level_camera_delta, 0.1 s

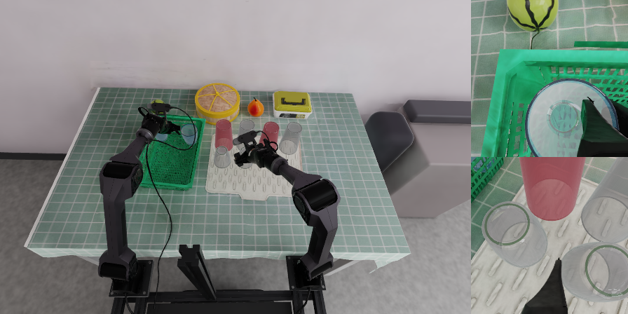R 66 855 590, -26 77 58, 89 -4 45, 76. L -286 855 723, -6 81 59, 100 9 -2, 14. Camera 926, 2 83 56, 100 -3 0

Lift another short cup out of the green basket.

R502496495498500499501 L499490496500499500486
